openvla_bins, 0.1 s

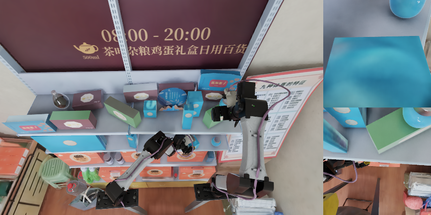R 296 33 792, -2 13 99, 100 -8 3, 94. L 212 259 1254, 78 1 63, 42 74 -53, 67. Camera 1244, -2 -56 -83

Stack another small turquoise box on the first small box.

128 128 128 128 128 128 255 128 129 128 128 128 128 145
